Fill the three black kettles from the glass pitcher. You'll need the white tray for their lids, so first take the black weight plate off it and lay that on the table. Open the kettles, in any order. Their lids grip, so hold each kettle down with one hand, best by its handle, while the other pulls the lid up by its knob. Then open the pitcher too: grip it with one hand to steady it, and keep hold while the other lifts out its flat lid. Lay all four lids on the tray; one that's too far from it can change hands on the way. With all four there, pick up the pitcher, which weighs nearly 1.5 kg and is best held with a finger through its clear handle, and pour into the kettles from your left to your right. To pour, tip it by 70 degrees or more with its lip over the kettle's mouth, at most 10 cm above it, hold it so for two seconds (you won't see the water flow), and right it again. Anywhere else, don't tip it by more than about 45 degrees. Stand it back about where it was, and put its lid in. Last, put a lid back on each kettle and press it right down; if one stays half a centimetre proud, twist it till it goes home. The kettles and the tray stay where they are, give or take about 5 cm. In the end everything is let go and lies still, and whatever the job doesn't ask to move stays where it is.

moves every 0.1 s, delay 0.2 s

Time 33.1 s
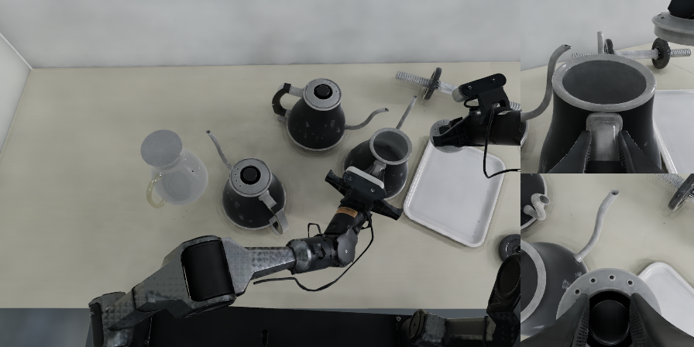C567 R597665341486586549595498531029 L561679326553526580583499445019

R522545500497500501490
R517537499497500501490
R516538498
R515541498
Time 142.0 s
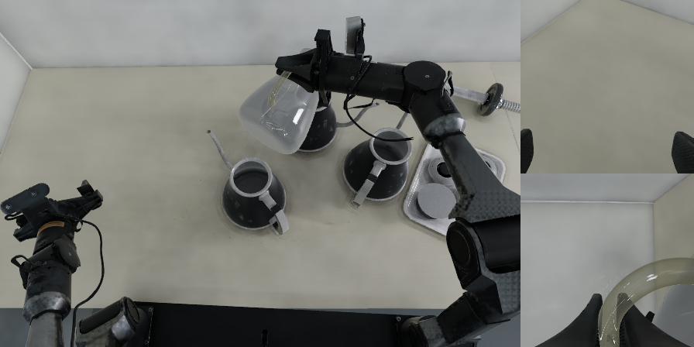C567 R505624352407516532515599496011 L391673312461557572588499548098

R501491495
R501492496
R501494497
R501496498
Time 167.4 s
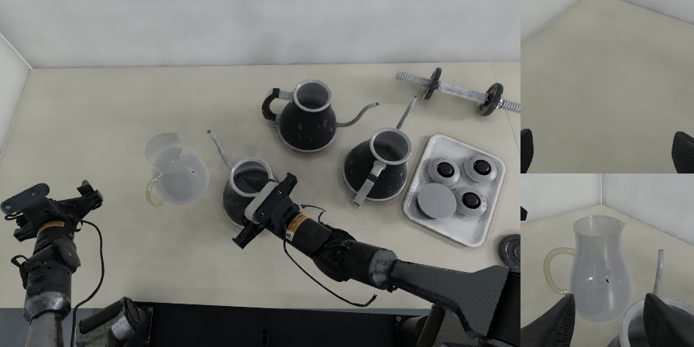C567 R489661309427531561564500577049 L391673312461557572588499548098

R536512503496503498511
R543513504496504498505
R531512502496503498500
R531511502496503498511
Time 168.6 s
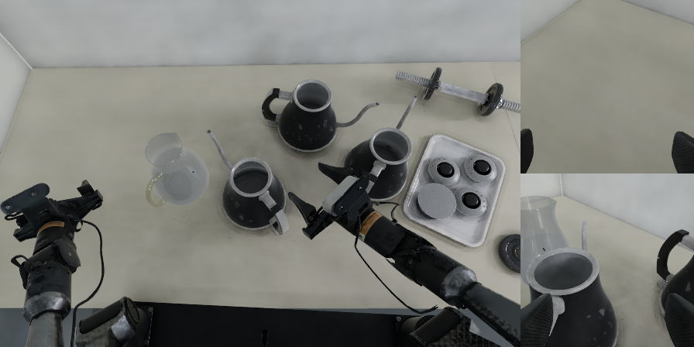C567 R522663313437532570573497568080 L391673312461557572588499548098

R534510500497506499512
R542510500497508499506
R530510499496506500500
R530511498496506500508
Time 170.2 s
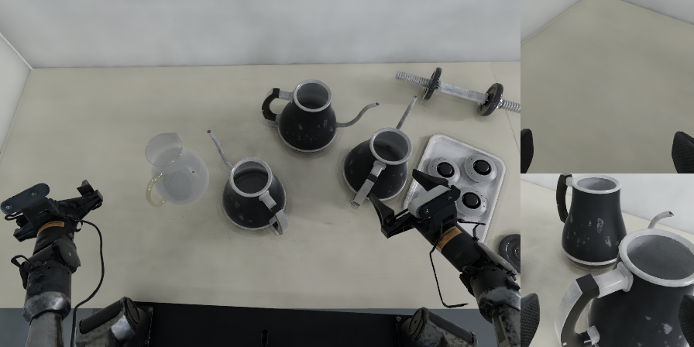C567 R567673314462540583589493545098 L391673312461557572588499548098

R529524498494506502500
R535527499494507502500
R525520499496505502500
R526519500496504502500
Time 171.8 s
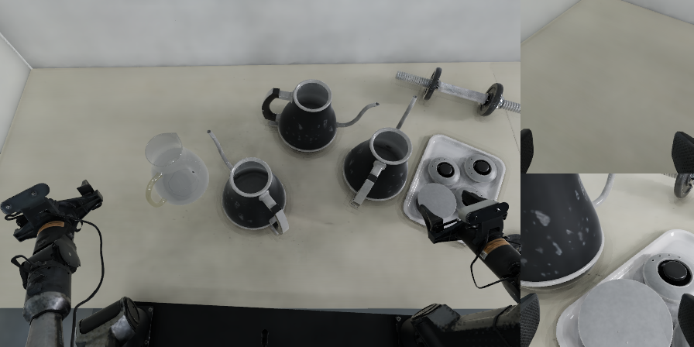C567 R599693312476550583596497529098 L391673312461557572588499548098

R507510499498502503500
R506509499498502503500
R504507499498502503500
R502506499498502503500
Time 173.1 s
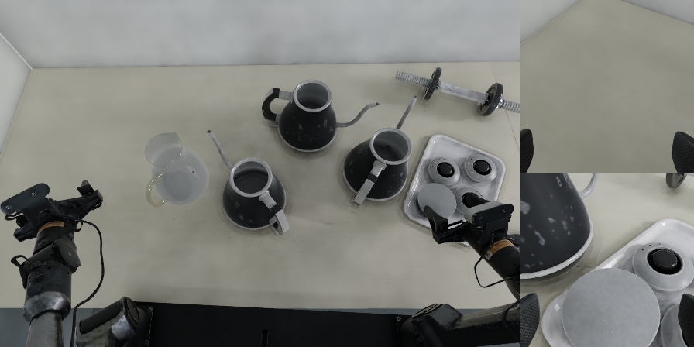C567 R602696312476551583596499528098 L391673312461557572588499548098

R499501499
hold
hold
hold
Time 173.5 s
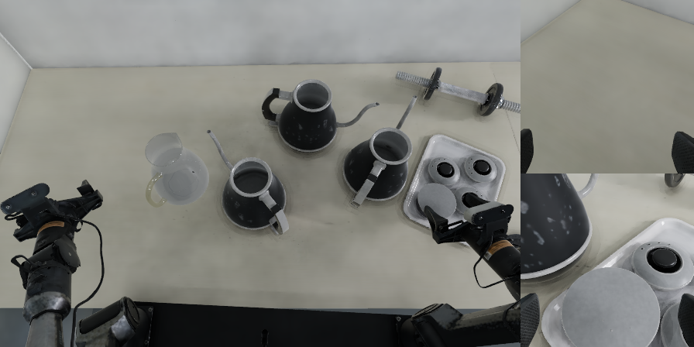C567 R602696312477551583596500527098 L391673312461557572588499548098

R500504502
R500508504
R499514508
R498518510
R498517510
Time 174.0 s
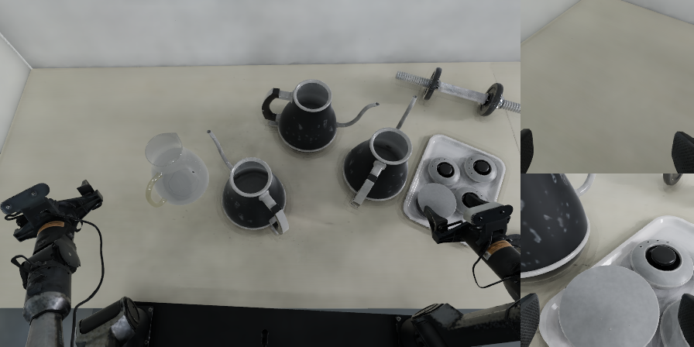C567 R602699313477551583597501526098 L391673312461557572588499548098

R498514510
R499511510
R499510510
R500509510
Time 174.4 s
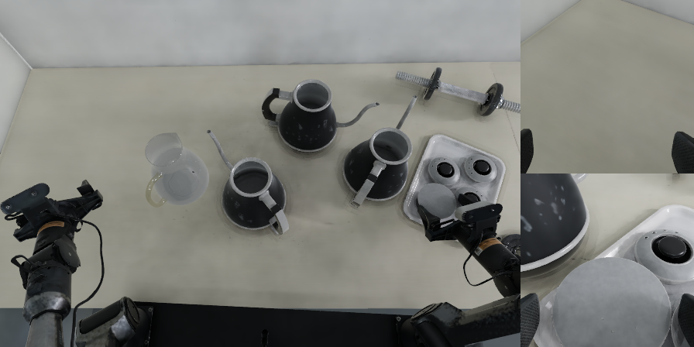C567 R601705315477552582597502526098 L391673312461557572588499548098

R500507510
R501503509
R501499507
R501496506
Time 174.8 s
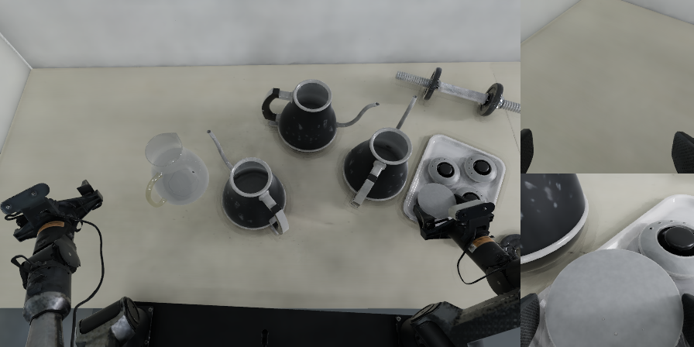C567 R600708316477553582597502526098 L391673312461557572588499548098

R501496506
R501496506
R501496506
R501496504
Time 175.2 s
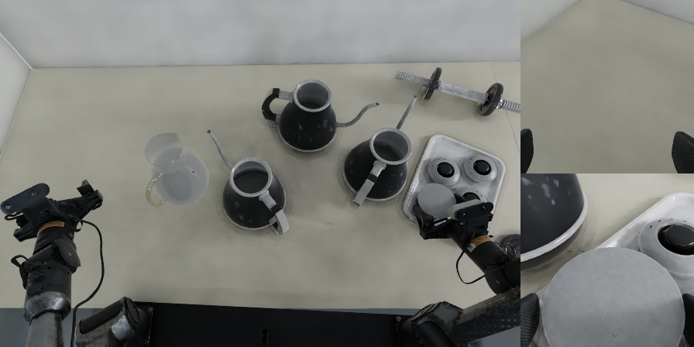C567 R600708316477553582597501526098 L391673312461557572588499548098

R500497502
R500499501500499500475
R500499501500499500475
R500500500500500500486
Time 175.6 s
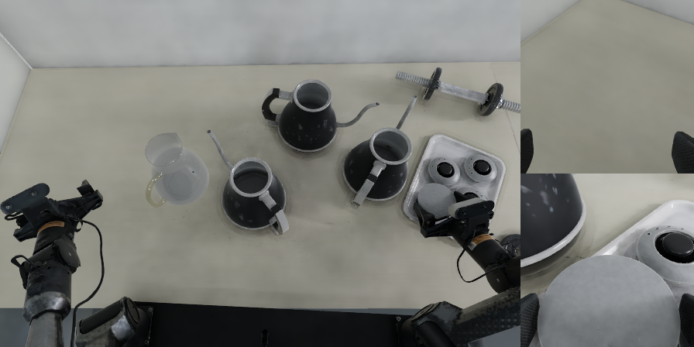C567 R601707317477551583596500526088 L391673312461557572588499548098

R500500499499500500486
R499500499499500500486
R499495499
R499490499
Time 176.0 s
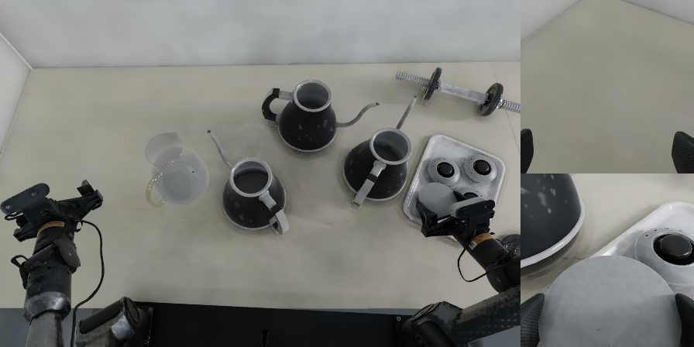C567 R601707318477551583596500526088 L391673312461557572588499548098

R500476500
R500464501501500499490
R499450507502501499490
R498441513502501498490
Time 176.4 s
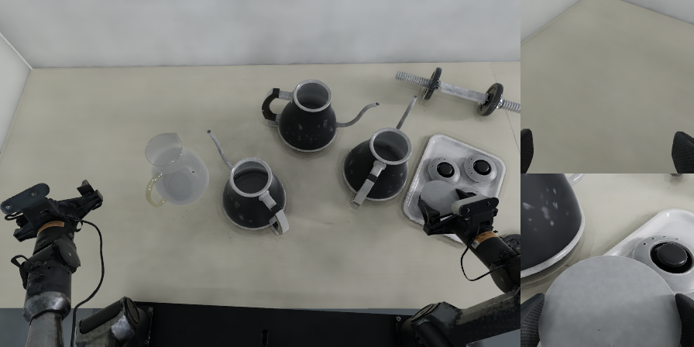C567 R601701318477551583596500526088 L391673312461557572588499548098

R497435518502502498490
R496433520503502498490
R493434520503503498490
R491433519503503498490
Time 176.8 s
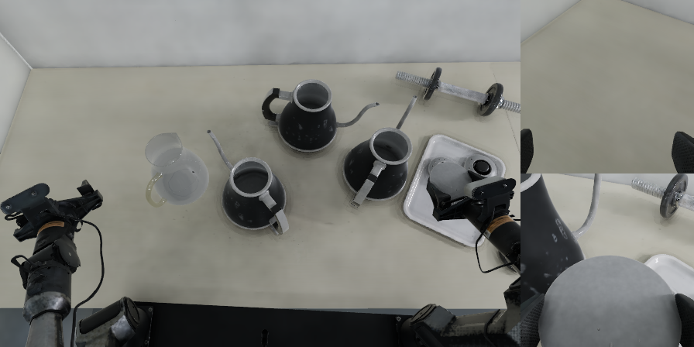C567 R599678324479548585596496527088 L391673312461557572588499548098

R480438518503502499490
R471443518503501500490
R464460515502500501490
R463474512501500501490
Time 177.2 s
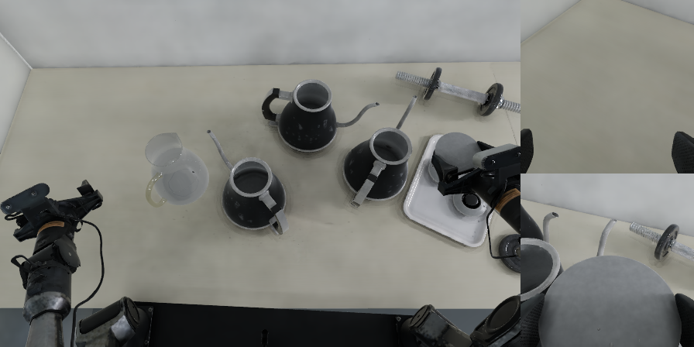C567 R592660330478546586596494528088 L391673312461557572588499548098

R464483510501500500490
R478488508
R478490508502501499490
R474491508502501499490
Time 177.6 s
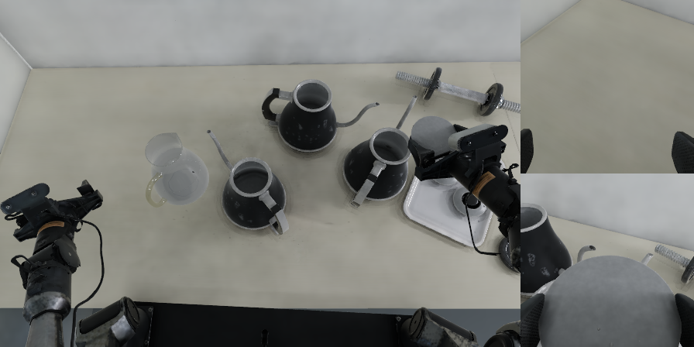C567 R578655333473546584595496532088 L391673312461557572588499548098

R466491509502500500490
R477490507
R476490507502502501490
R473490507502502501490
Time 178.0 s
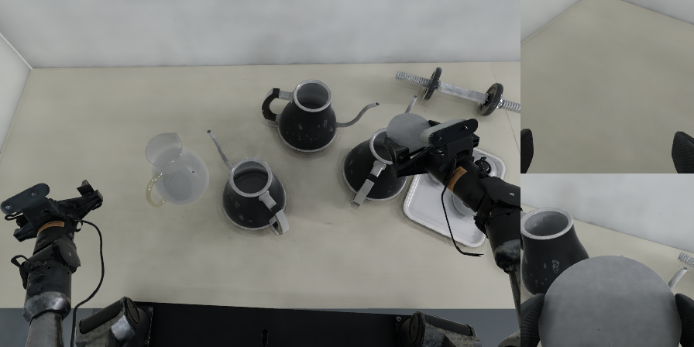C567 R566655335469547583593496537088 L391673312461557572588499548098

R466491507502501501490
R476491506503501501490
R476492506502502501490
R472493507501501501490
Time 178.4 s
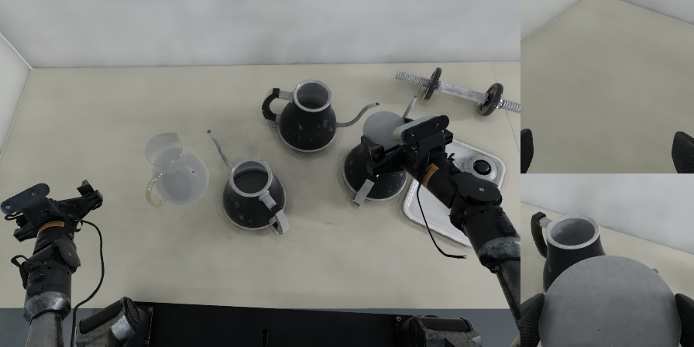C567 R554655336466547582592497540088 L391673312461557572588499548098

R465494507501501501490
R476495507
R476495506500502501490
R472495505500501501490
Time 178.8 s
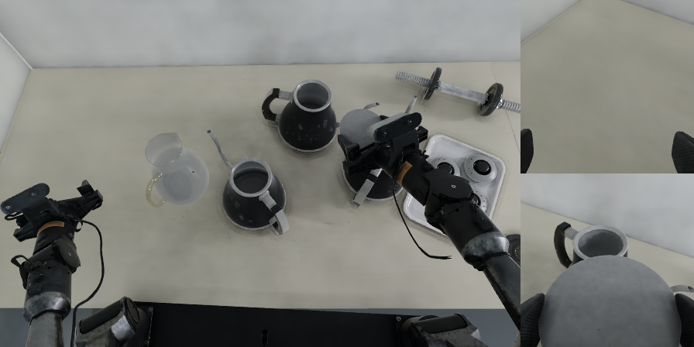C567 R543654337463546581590498543088 L391673312461557572588499548098

R465494505
R475495504501501500490
R475495504500501500490
R471494504
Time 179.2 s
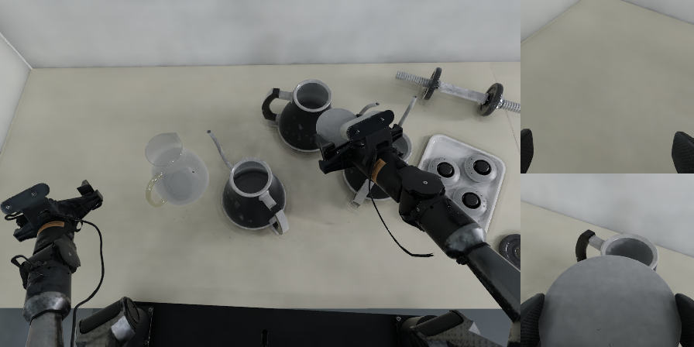C567 R531653337461547579589499545088 L391673312461557572588499548098

R464494503500501500490
R474494503
R475494503500501501490
R471494502
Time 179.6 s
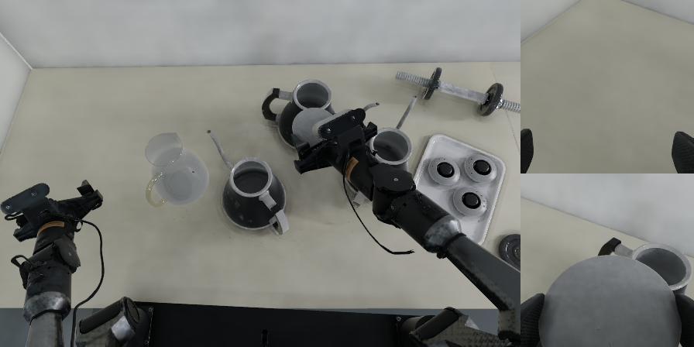C567 R520653337459547578588498548088 L391673312461557572588499548098

R464493502499501501490
R474494502
R474494501
R471494500500501500490
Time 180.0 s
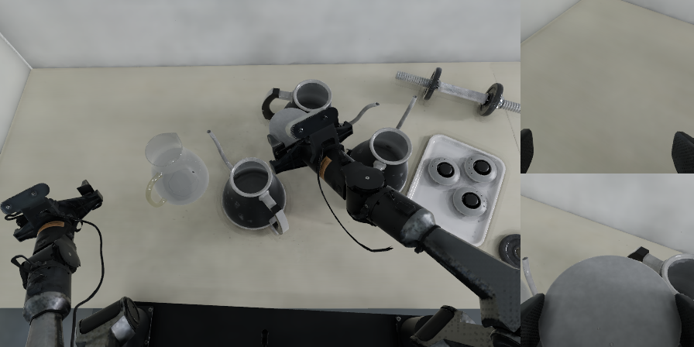C567 R508652337456548576587501549088 L391673312461557572588499548098

R464493500500500499490
R474494500
R473495499
R470495498500501499490
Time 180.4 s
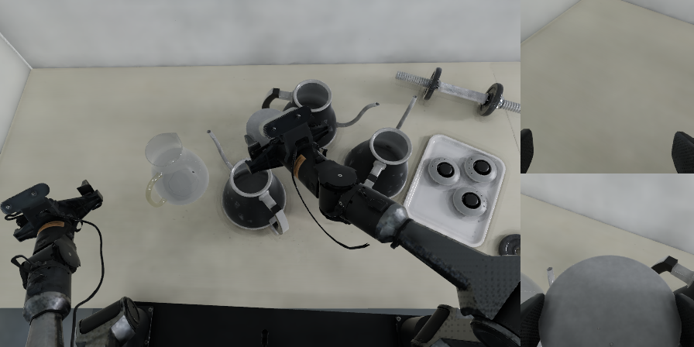C567 R496651336455549575586502551088 L391673312461557572588499548098

R464495498500501500490
R474495498
R473495497500501500490
R470495496499501499490
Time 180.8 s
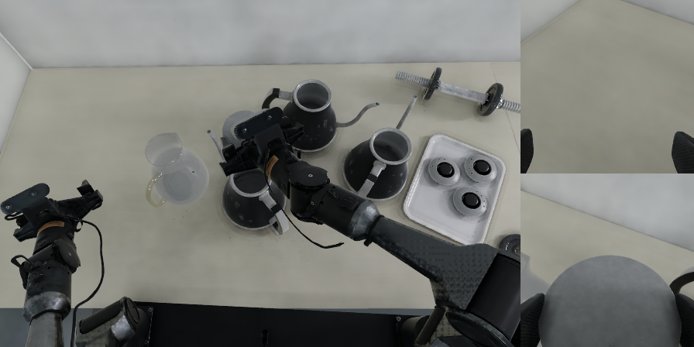C567 R485651335454549574585502552088 L391673312461557572588499548098

R464495495
R475497496
R474498493
R471499492
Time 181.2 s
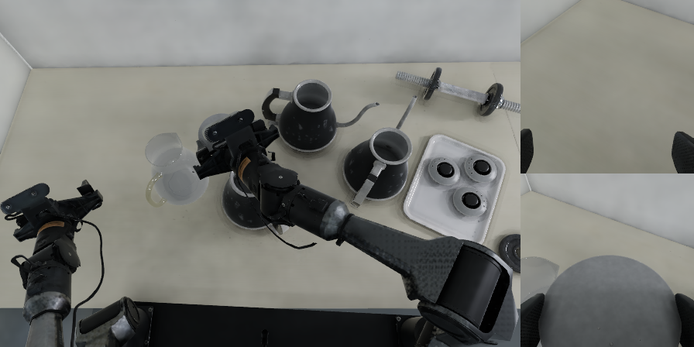C567 R474651333453550573585503553088 L391673312461557572588499548098

R466498491500501499490
R475498492
R479499491
R482500492501503499490
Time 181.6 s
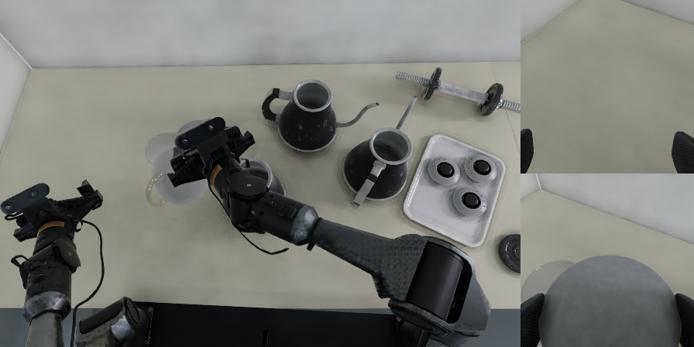C567 R462652329453551572584503554088 L391673312461557572588499548098

R483500493501503498490
R485500492501503499490
R488498494
R492497497
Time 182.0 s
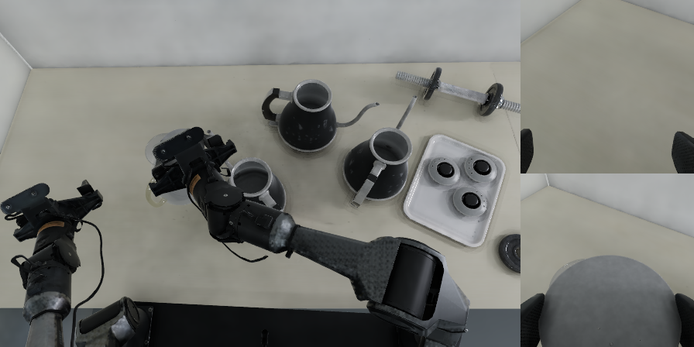C567 R455654326454552572585501553088 L391673312461557572588499548098

R494496499
R496496499
R497496499501502499490
R497496499501502499490
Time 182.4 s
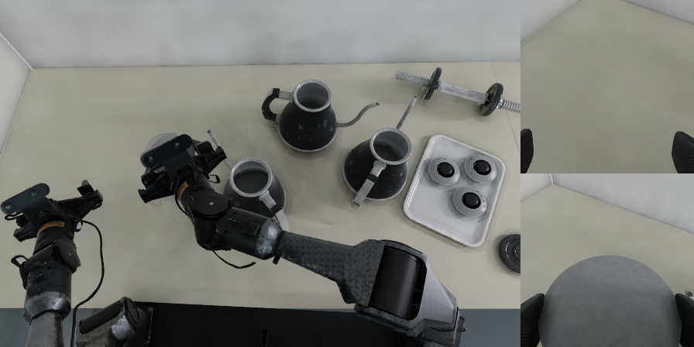C567 R452655324454552572585501553088 L391673312461557572588499548098

R496496498502502499490
R498496499
R501496500
R503494503
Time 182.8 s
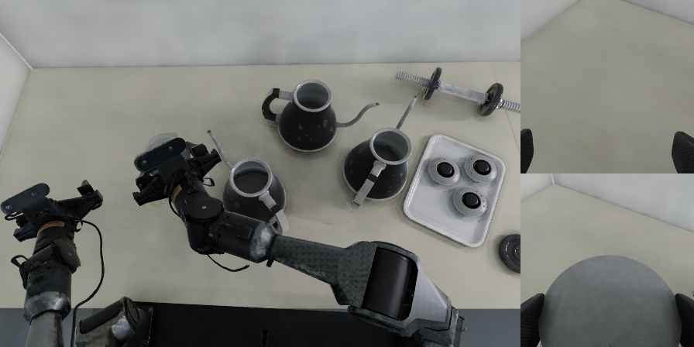C567 R450656323455552572585501553088 L391673312461557572588499548098

R504493504
R504493504
R504493504
R503494503
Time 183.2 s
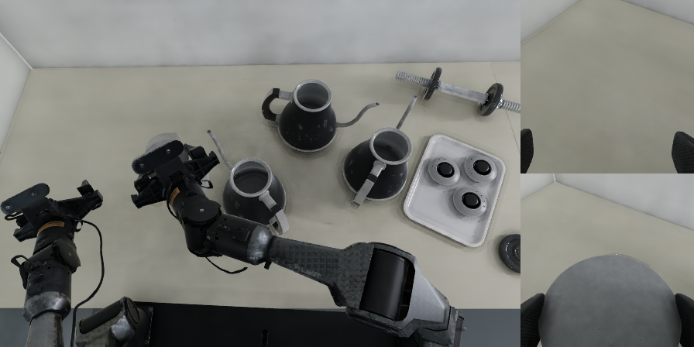C567 R449656323455552573585500553088 L391673312461557572588499548098

R502496502
R501497501
R501498501
R500498501
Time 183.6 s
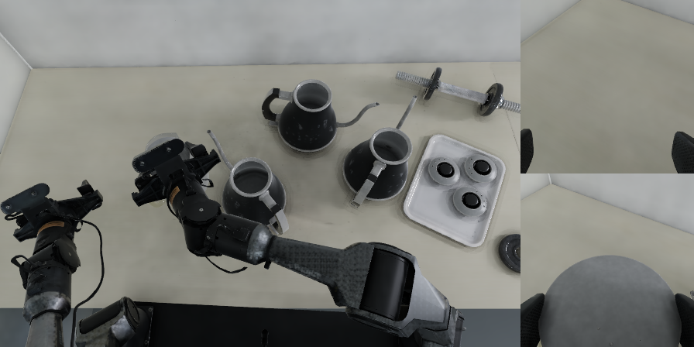C567 R450655323456551574586499552088 L391673312461557572588499548098

hold
R498498504
R496499507
R489500516
R485504526498500498490
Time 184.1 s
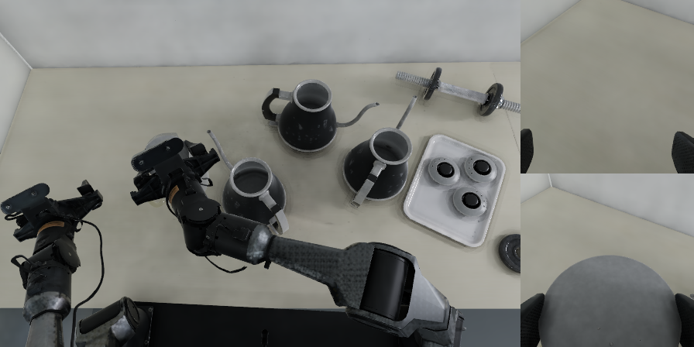C567 R449653324455550574586500552088 L391673312461557572588499548098

R483513531497501497490
R484519531497500496490
R490524520498500497490
R495525509498499497490
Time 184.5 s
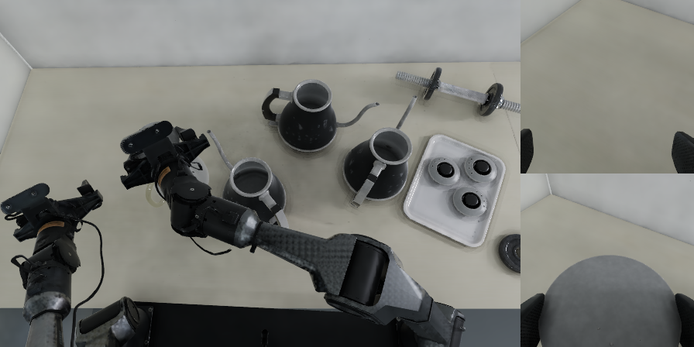C567 R443655334456551574586499551088 L391673312461557572588499548098

R497522502
R497520500
R497521500
R496522500
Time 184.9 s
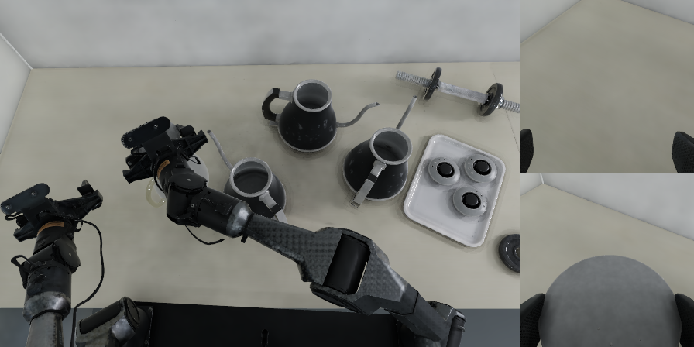C567 R443659335458553574586498551088 L391673312461557572588499548098

R496522500
R497522500
R497521500
R497519500
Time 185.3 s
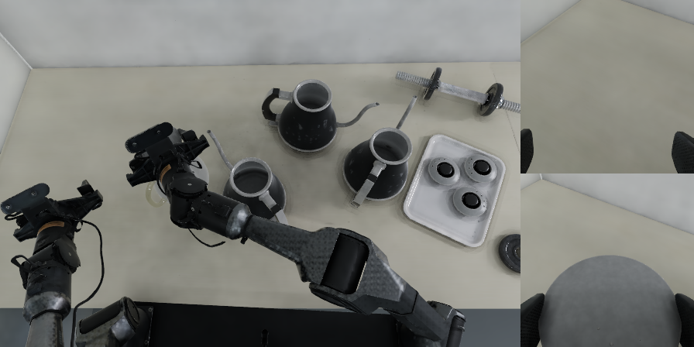C567 R443665335458553574586498551088 L391673312461557572588499548098

R497515500
R498511500
R498508499
R498508499
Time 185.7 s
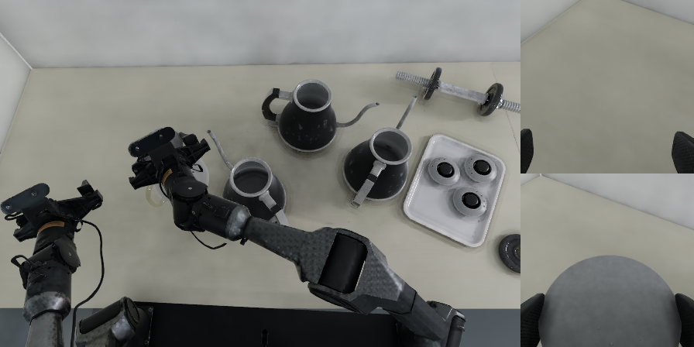C567 R443667335458553574586498551088 L391673312461557572588499548098

R499508499
R498508499
R499506500500499500514
R500503501500500500512
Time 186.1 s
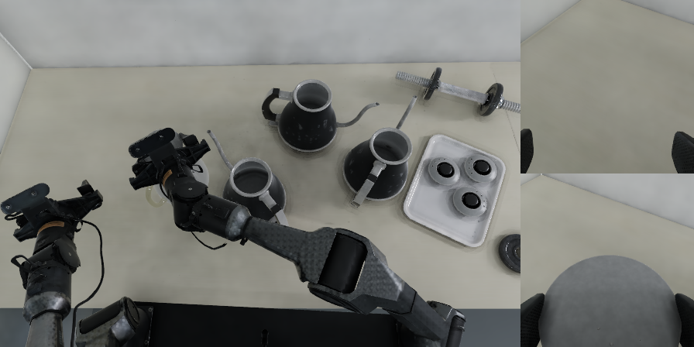C567 R443668335457553573586498551089 L391673312461557572588499548098

R500502501500500500509
R501503500
R501503500
R501503500
